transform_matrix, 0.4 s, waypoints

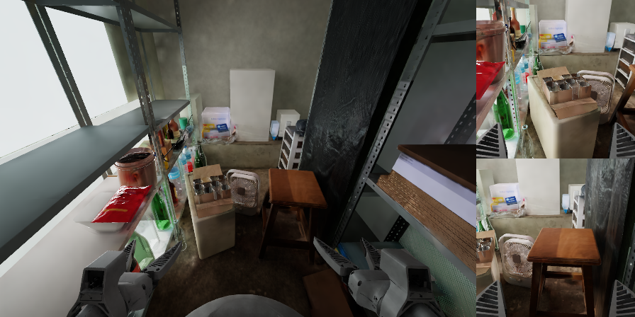R 339 -256 179, 93 0 -36, -1 -100 -2, 119. L 336 251 168, 93 -2 -37, -2 -100 0, 119. Base. Camera 38 25 621, 86 0 -50, 0 -100 0
right matrix: 0.356 -0.006 0.935 0.339 -0.021 -1.000 0.001 -0.256 0.934 -0.021 -0.356 0.179; gripper: 0.119
left matrix: 0.371 -0.024 0.928 0.336 -0.010 -1.000 -0.022 0.251 0.929 -0.002 -0.371 0.168; gripper: 0.119
base: 0.000 0.000 0.000

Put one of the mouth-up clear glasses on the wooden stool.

left matrix: 0.371 -0.024 0.928 0.336 -0.011 -1.000 -0.022 0.251 0.929 -0.002 -0.371 0.168
base: 0.019 -0.001 -0.004
